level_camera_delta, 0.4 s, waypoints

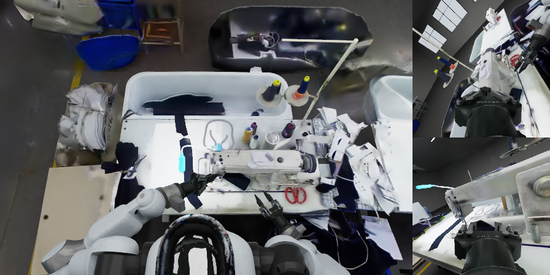R 231 1324 277, -51 16 85, 83 34 43, 47. L 31 1113 310, 79 41 46, 5 70 -71, 0. Camera 1416, -1 92 39, 100 1 0

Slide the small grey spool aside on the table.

R614550503495531455501 L500500500500500500500
